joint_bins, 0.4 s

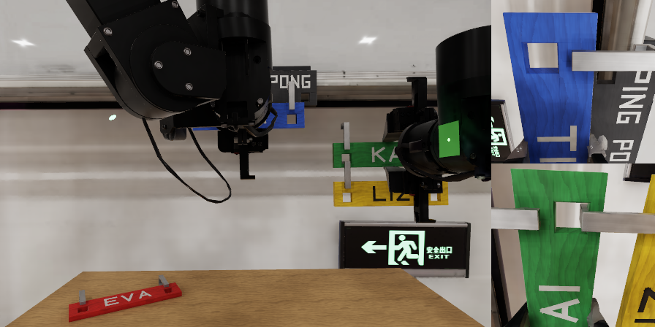R joints 20 103 24 78 22 90, 411 -215 118, 100 -2 -5, -5 -2 -100, 36. L joints -52 114 59 58 -50 -88, 407 -9 174, 100 -3 0, 0 1 100, 36. Camera -34 -12 114, 100 1 -2, 1 -100 -1

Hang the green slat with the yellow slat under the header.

119 130 124 134 118 128 63 123 141 147 122 123 128 64
